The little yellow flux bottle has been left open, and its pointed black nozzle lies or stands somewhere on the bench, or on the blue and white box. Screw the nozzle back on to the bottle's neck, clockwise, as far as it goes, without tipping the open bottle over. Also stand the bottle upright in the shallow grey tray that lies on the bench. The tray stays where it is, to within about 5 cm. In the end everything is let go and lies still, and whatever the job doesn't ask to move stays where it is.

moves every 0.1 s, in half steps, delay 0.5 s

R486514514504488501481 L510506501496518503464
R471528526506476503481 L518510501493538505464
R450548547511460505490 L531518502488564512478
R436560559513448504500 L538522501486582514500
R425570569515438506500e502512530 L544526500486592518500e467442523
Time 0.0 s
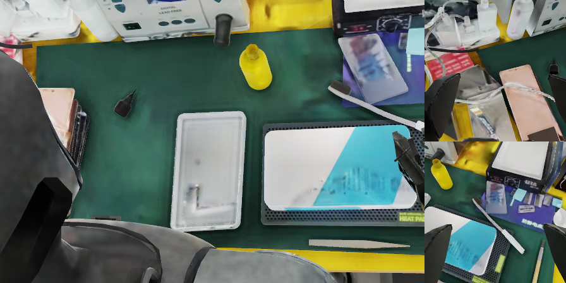C568 R524630293473557578595502532082e520628229 L386636315536559572591495460082e381634255

R421576570515434508500e512506545 L546526500490596517500e468430535
R415574568516432514500 L547524502492598517500
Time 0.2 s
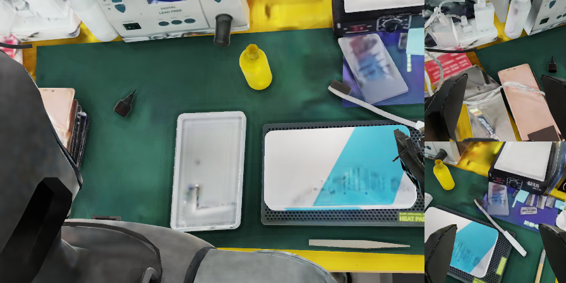C568 R523632294469555578594503535069e519630230 L387637315539560569589494454059e380633255

R415572568516432516500 L547524502494598517500
R425572557510438511500 L544528498497598519500
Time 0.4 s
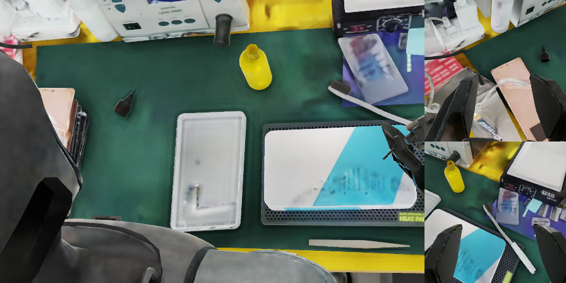C568 R518636298458551575588503547063e518632232 L390638315550565558578495438046e378630256

R434572546505444509500e493496610 L539534493497596521500
R444564534503456508500e491488596 L537536491499594520500
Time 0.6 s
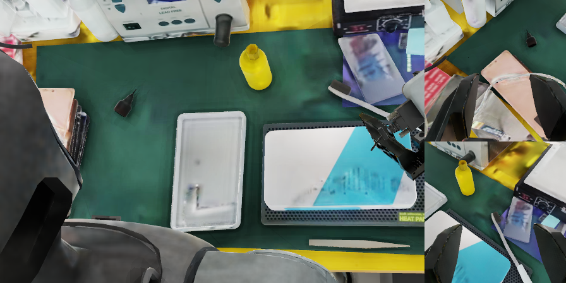C568 R512642305445548568578502562063e517634236 L393641315559571538557496418046e375625259

R455554526503464508500 L532544485499594522500
R468540517503476508500 L526548482499594524500
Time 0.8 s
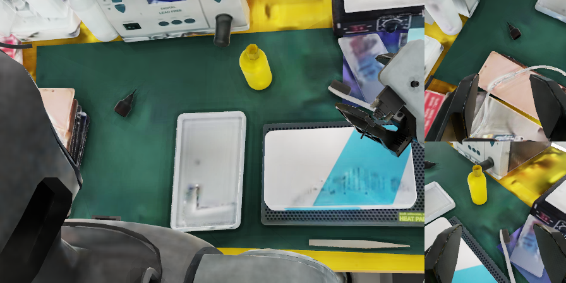C568 R505648312429540559564502576063e518635243 L398642317563575518530498405046e373618264

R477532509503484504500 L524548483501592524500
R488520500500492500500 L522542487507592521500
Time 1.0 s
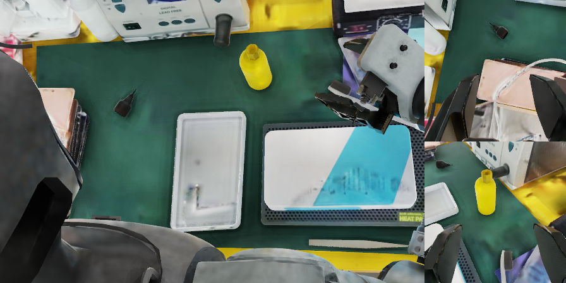C568 R498654318418535546549501587063e517636253 L402643318561580500500501400046e374612271

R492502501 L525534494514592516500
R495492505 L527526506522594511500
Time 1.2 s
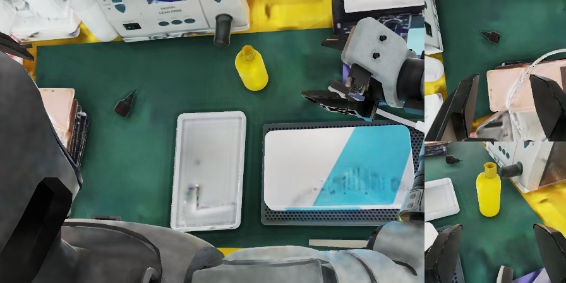C568 R493659322412533535537501593063e516635262 L407644319553584486469503405046e376606279

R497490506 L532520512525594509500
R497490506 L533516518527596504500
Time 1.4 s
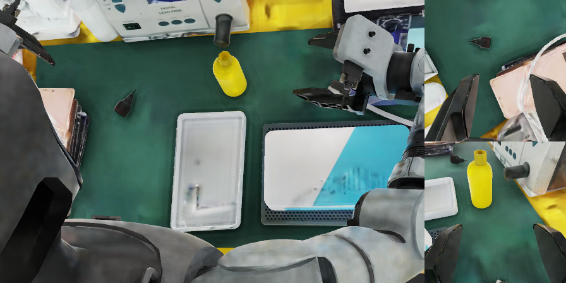C568 R490663323409531529531502595063e514634269 L410647319540588473442502419046e380603286

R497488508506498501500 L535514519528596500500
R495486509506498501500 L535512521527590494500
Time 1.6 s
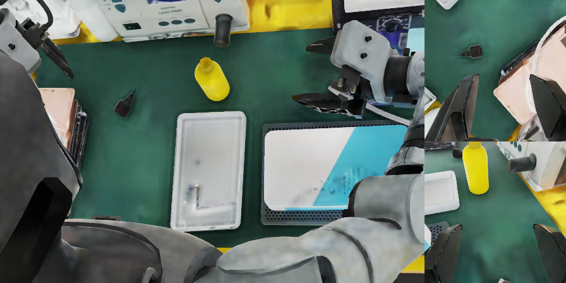C568 R490665323409531527530503596063e513633272 L413651317526590465421499439046e385602291

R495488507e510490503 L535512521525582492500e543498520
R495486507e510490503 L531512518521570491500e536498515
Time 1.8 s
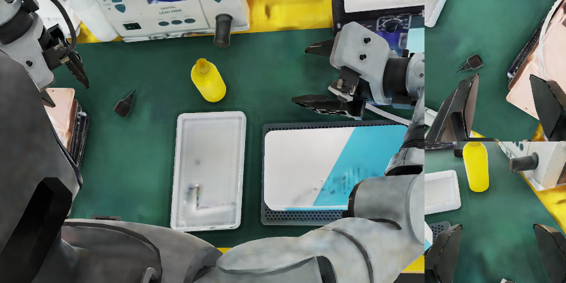C568 R490666322409532527529503596063e513633271 L416654317512592464406499465046e390603296

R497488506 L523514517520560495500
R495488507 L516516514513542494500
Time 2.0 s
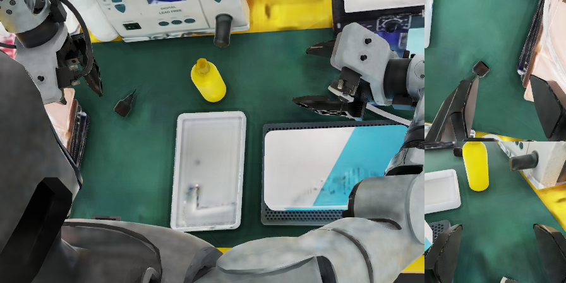C568 R490666322409532527530503595063e513633272 L419657317500595467400498494046e394604299

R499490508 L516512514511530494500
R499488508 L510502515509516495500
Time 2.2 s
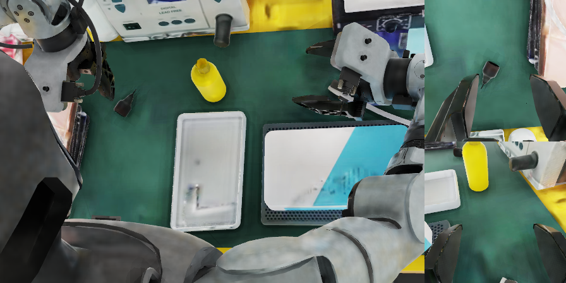C568 R490666322409531527529503596063e514633272 L423659318494597475402500522046e399606301

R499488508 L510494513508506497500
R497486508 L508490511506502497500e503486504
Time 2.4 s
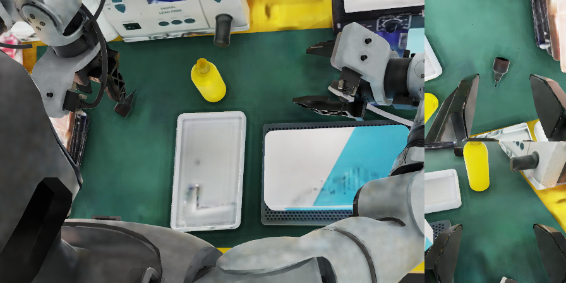C568 R490666322409532526529503596063e515632271 L425661319492598481409500542046e402607302

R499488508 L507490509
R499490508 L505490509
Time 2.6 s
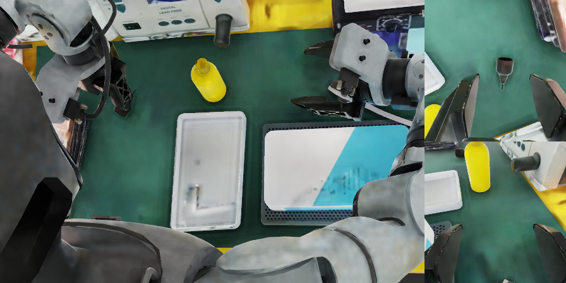C568 R489666322409531526529503596063e515632271 L426663319490598485415500553046e403609302

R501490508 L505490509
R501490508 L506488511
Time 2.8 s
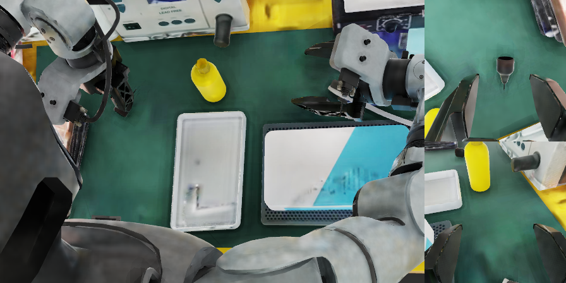C568 R489666322409531526529503596063e515632271 L426664319490599486418500557046e404611302

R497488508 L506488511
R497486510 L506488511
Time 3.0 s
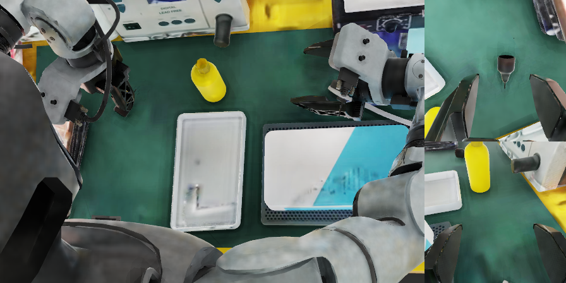C568 R489665322409531526528503596063e515632271 L427664319491599487418500557046e404610303

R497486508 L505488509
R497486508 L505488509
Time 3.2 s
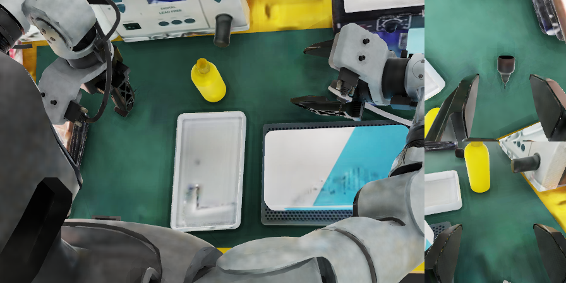C568 R489666322409531526529503596063e515632271 L427665319491599487418500557046e404610303

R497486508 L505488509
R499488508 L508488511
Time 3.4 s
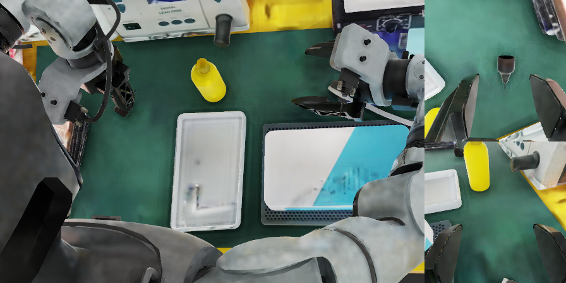C568 R490666322409531527529503596063e515632271 L427665319491599487418500557046e404610303

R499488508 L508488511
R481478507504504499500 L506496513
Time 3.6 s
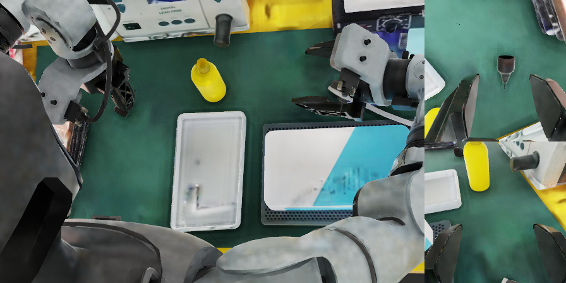C568 R490666322409531527529503596063e515632272 L427665319491599487418500557046e404610303

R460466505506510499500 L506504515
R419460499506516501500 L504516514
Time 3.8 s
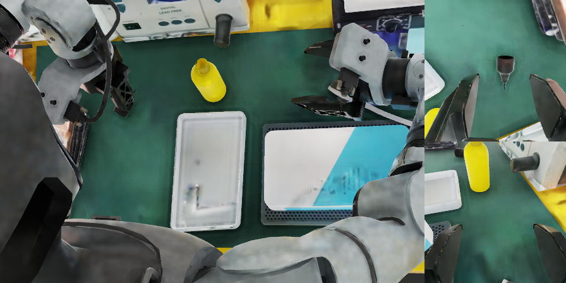C568 R489666322409531527529503596063e515632272 L427665319490599487418500557046e404610303

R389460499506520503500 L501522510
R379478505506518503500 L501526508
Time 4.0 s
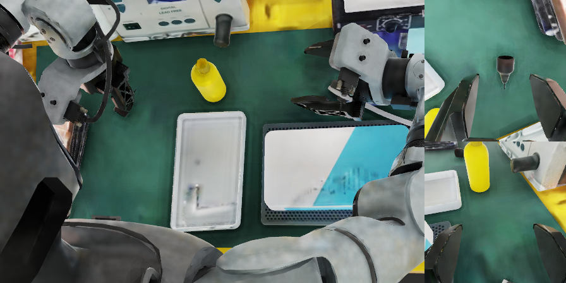C568 R489666322409531527529503596063e515632271 L427665319490599487418500557046e404610303

R383496514508512499500 L503528508
R406514521506506499500 L503522508506502497500
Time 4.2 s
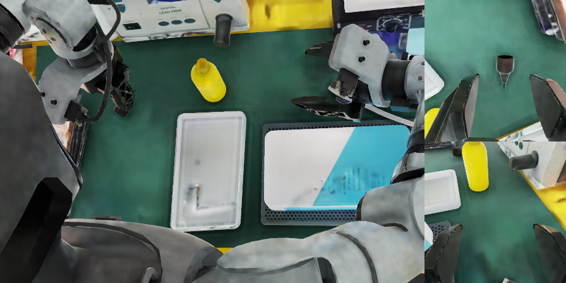C568 R489666322410532529532503595063e516633268 L426665320490599487418500557046e404610303

R426526522 L503518510506502497500
R450524521 L505506509
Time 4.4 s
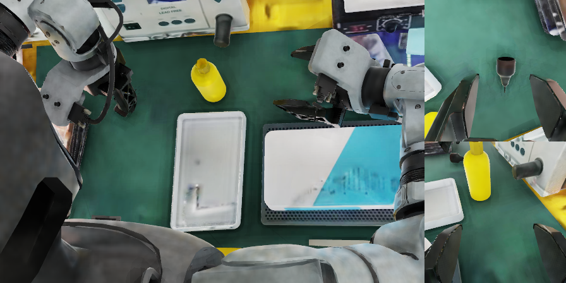C568 R482664321412532535538504593063e517635261 L426668320491599486418500557046e405613302

R466520517 L506498511
R481506509 L507494509e499478506
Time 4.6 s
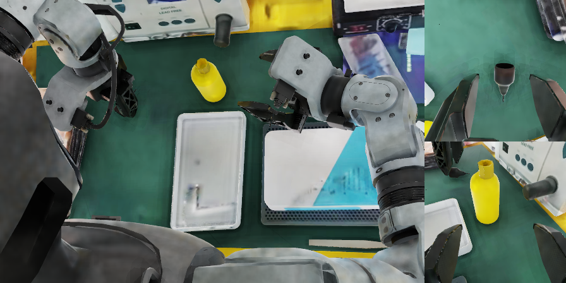C568 R471663321414531540543503590063e516637257 L426671319491599486418500557046e405615302

R489496506 L507494507e499474508
R493490505504498499460 L505496505502500500460
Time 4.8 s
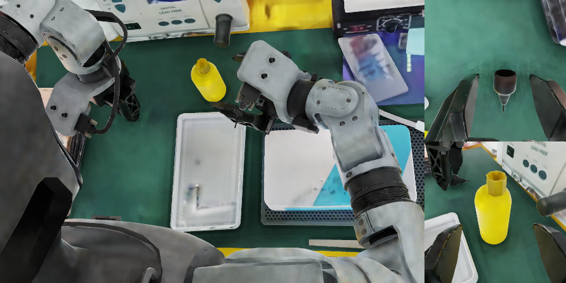C568 R463665323415531542545503589063e512639258 L425674319491599486418500557046e405617301

R492490503504498499460 L505496505502500500460
R492480503504498499460 L507476507507502495469
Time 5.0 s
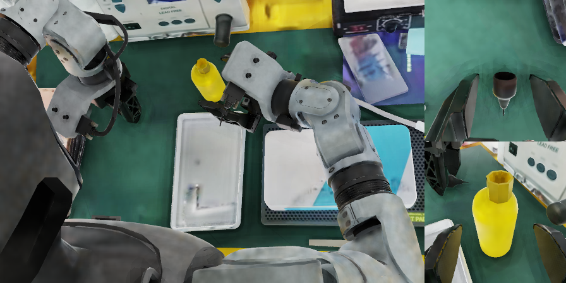C568 R459668324415531542545503589063e509640261 L425675319491599487418500558046e405617301

R493470505504498501467 L509458507513506490481
R492464503504498501467 L523424509531514474481e433448481
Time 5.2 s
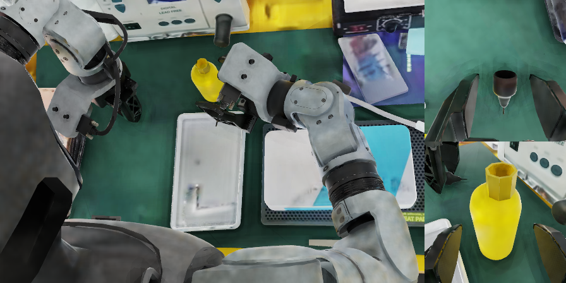C568 R458669325415532542545503589063e508641261 L425675319492599487418500557046e405616301

R493462505505500503467 L540400513547522461481e419444467
R495468505505500503490 L560394510561530445490
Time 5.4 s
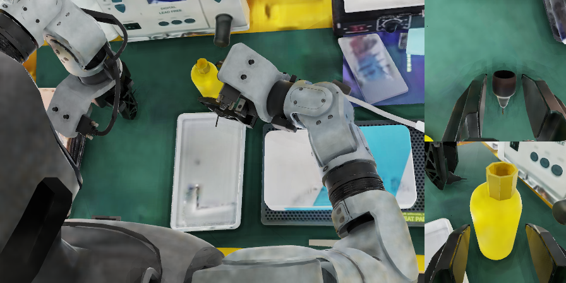C568 R458670325415532542545503589041e508641261 L425675319491599488418500558026e404615302

R495476505505500503490 L582396511567538432490
R497482505505500503490 L586402524574538425490
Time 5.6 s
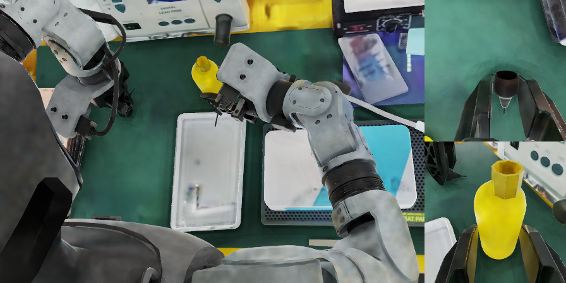C568 R458669325415533542545502589034e508640261 L425674319492599489418499558020e403614301

R497482506505498503490 L589400532578538423490
R497482506506498503490 L592406538576536419490
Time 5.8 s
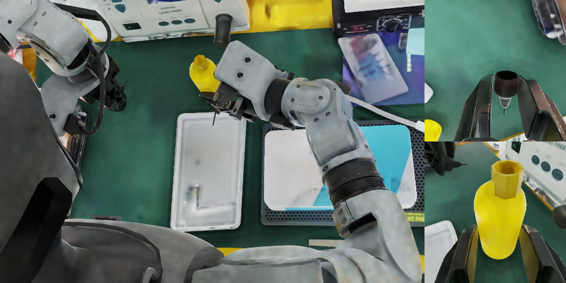C568 R458668325415534542545502589034e509640261 L425668320498600499420499560020e396610299

R495484505506498503490 L592408538575536415490
R495482507506500503490 L588418536567534418490
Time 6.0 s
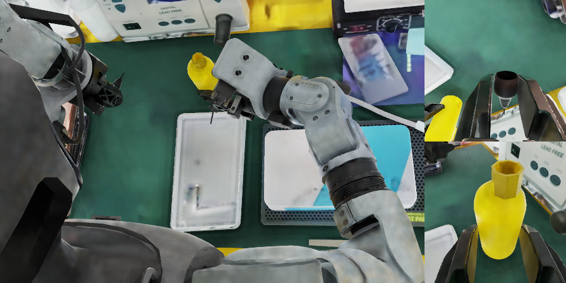C568 R458666325416534542545502589034e509640261 L429660319515598513425502567020e388608294

R495484505 L581428531560532425490
R495486505 L572454526546528439490
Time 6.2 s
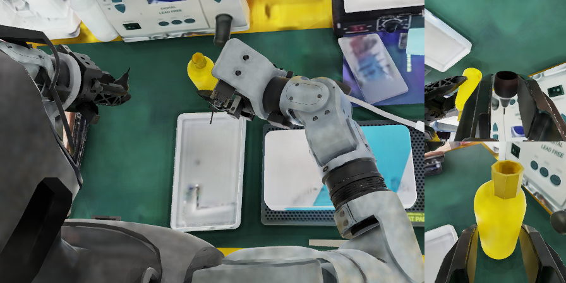C568 R458666324416534542545502589034e509640261 L435655319538589527433506574020e382609287

R495484505505498503490 L556496510530522451490
R495484505505498503490 L532538496508514471490
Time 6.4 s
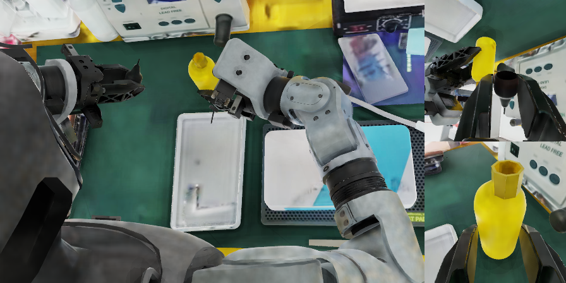C568 R458666325416534542545502589034e509640261 L442651320560571537442507581020e378613281

R495484505505498503490 L511542494504508485490
R495482505506498503490 L500520502503502494490
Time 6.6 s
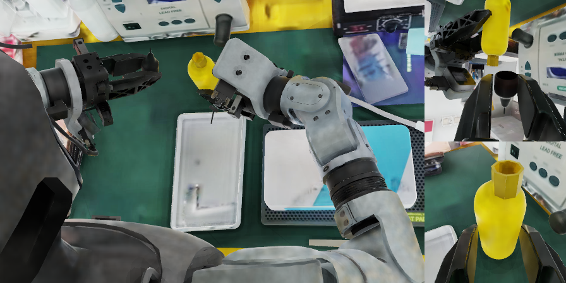C568 R458666325416533542545502589034e509640261 L450645323579546541452505587020e377615278

R495482507506498503490 L503496504505502495490
R495482507506498503490 L503486506
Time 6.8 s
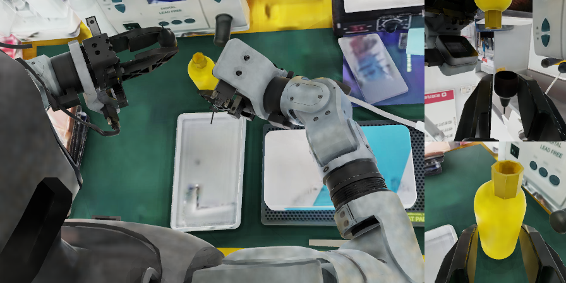C568 R458666325416533542545502589034e509640261 L457640326589524539460499592020e380613284

R495484505 L505484505
R495482505505498503490 L505484505
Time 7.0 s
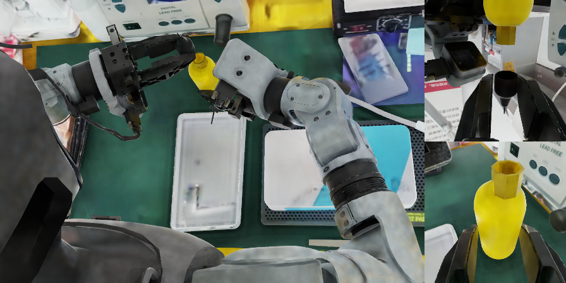C568 R458667325416534542546502589034e509640261 L460644325592517535464501593020e384614288

R495484505 L505484505
R495482505505498503490 L505484505
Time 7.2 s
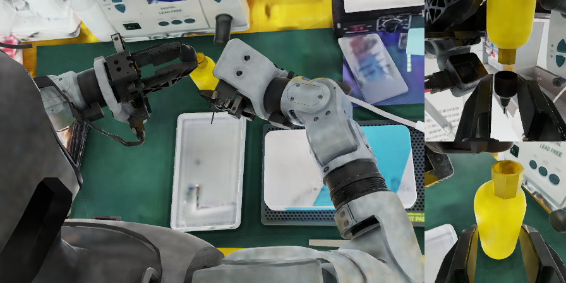C568 R458666325416533542545502589034e509640261 L459647325592516535464502593020e385615289

R495482507505498503490 L505484505
R495484505505498503490 L505484507
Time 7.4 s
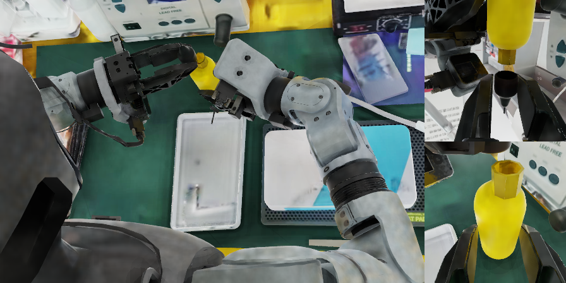C568 R458667325416533542546502589034e509640261 L459647325592516535465502593020e385615289

R495482507505500503490 L505486505
R493482507506500503490 L505490503
R493482507506498503490 L505492503
R493482505506498503490 L505492503
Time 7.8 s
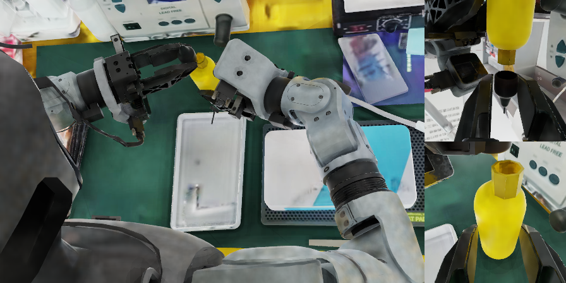C568 R458667325416533542545502589034e509640261 L459647325592516535465501594020e385615289

R495482505505498503490 L503492504
R493482505505498503490 L503492504
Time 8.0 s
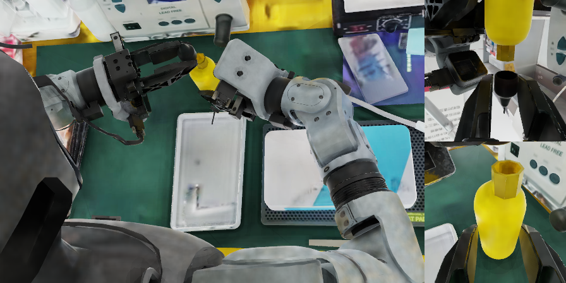C568 R458667324416533542545502589034e509640261 L460646325593515535465501594020e385615289

R493482505505498503490 L502492502
R493482505506498503490 L503492504
R493482505506498503490 L503492504
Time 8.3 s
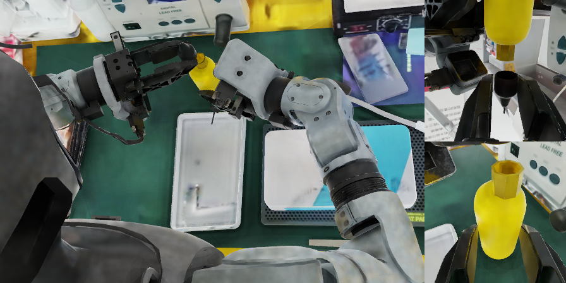C568 R458667324416533542545502589034e509640261 L460646325593515534465501594020e385615289

R493482505506498503490 L503492504
R493482505505498503490 L503492504
